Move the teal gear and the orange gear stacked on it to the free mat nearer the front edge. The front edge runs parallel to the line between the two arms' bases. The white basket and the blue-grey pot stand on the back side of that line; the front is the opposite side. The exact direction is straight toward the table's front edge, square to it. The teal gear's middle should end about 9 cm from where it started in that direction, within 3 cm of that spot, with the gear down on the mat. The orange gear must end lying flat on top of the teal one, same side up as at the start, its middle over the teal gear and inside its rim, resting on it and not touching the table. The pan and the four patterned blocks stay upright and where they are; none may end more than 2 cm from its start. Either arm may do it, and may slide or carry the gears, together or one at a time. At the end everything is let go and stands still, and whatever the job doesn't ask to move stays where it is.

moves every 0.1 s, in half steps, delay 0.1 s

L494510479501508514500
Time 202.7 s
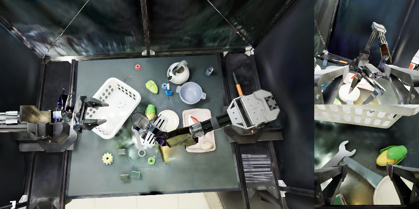C572 R486732298459581542446515417063 L450678301599490509495532595064

L487524457501514531500
L485526447504518537500
L486520443505520538500
L487520447508518536500
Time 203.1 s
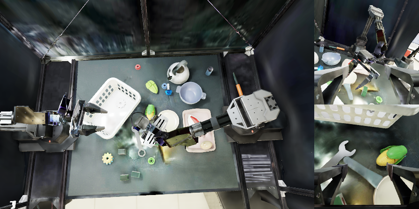C572 R486732298459581542446515417063 L447684292599511499498531595064

L487522449510520536500
L486522451510522536500
L486522451506522536500
L486526451502520537500
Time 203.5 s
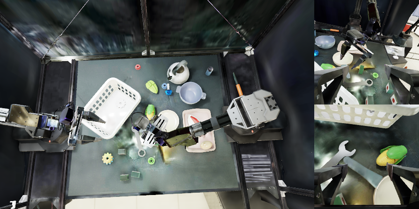C572 R486732298459581542446515417063 L445690284594531490502522597064

L489530449503520539500
L489532449507522538500
L490534454512522537500
L492536456512520535500
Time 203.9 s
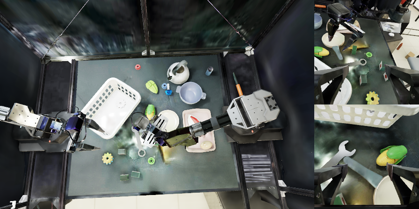C572 R486732298459581542446515417063 L442698275582554481509520597064

L492536456514520533500
L491540460516520533500
L493542462516518535500
L496546467516516535500
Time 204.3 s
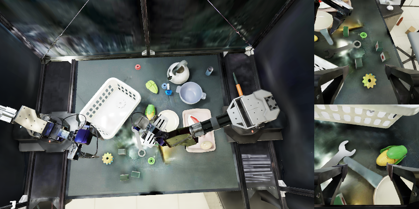C572 R486732298459581542446515417063 L439707268564573478517514597064

L495548469518516534500
L497550473518514534500
L496550475518514534500
L500554480518512534500
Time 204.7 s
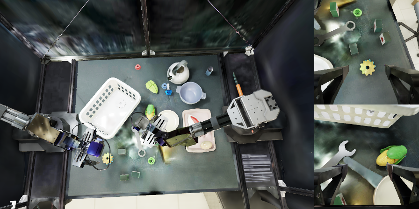C572 R486732298459581542446515417063 L436718263543589482524508597064

L501556484518512534500
L502552490517508531500
L503544492514506527500
L505534495512504523500
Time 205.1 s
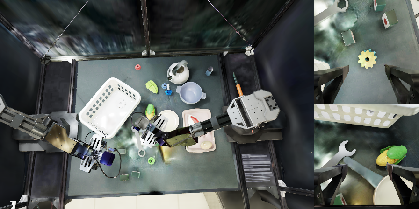C572 R486732298459581542446515417063 L435729261521597491529502596064

L505516495506502513500
L505512497505502509500
L507510497505502509500
L504510499505502509500
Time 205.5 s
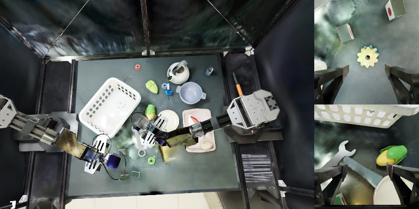C572 R486732298459581542446515417063 L434735261510599497530500595064

L504508499503502507500
L507506497503502507500
L507506497503502507500
L507506497503500507500
